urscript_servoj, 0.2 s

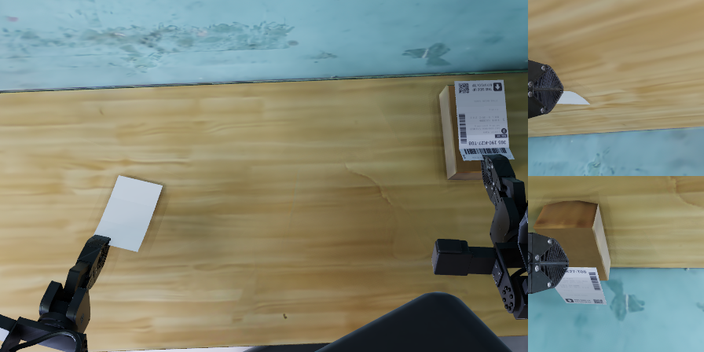R joints -29 -83 85 -152 -60 69 -82, 262 -349 121, 77 -28 -57, 53 -20 82, 1. L joints 26 25 18 -110 116 43 29, 376 248 52, 67 -47 -57, 47 -33 82, 1. Camera 168 57 1073, 20 -8 -98, -37 -93 0
servoj([-0.5078, -1.4531, 1.4802, -2.6574, -1.0465, 1.2091, -1.4245]) # right
rq_move(253) # right
servoj([0.4472, 0.4445, 0.3091, -1.9207, 2.0294, 0.7552, 0.5064]) # left
rq_move(253) # left

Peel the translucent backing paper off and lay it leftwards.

servoj([-0.4965, -1.4680, 1.4955, -2.6504, -0.9970, 1.1895, -1.3960]) # right
rq_move(255) # right
servoj([0.4330, 0.4337, 0.3027, -1.8864, 1.9956, 0.7685, 0.4740]) # left
rq_move(255) # left
